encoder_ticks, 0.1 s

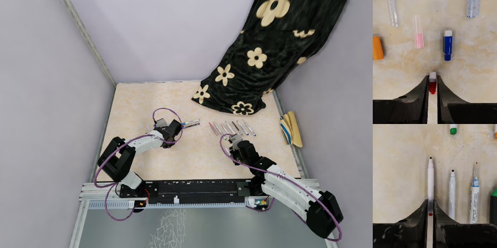R joints 34 38 11 -18 5 6, 174 -200 19, 61 33 -72, 45 -89 -3, 8. L joints -39 90 48 -32 -28 -62, 260 161 22, 48 20 -86, 44 -90 4, 12. Camera -159 27 963, 50 2 -87, -1 -100 -3
2430,2486,2174,1841,2101,2112,8,1600,3071,2596,1685,1735,1348,12

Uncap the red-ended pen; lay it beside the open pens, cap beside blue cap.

2420,2506,2159,1863,2107,2101,0,1601,3096,2583,1690,1720,1353,0
